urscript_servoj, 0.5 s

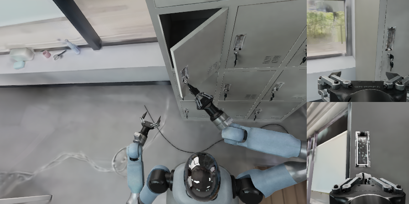R joints -99 -38 98 137 110 24 37, 423 55 1121, 67 66 33, 70 -71 0, 6. L joints 94 -61 -72 -135 -41 34 23, 421 327 713, 93 -27 -26, -28 -96 -1, 104. Camera 4 1 1953, 36 25 -90, 10 -97 -23
servoj([-1.7326, -0.6574, 1.7131, 2.3905, 1.9214, 0.4147, 0.6498]) # right
rq_move(241) # right
servoj([1.6477, -1.0640, -1.2482, -2.3500, -0.7171, 0.5868, 0.4004]) # left
rq_move(0) # left

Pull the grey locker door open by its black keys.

servoj([-1.7525, -0.5179, 1.7073, 2.4006, 1.9296, 0.3690, 0.4522]) # right
rq_move(255) # right
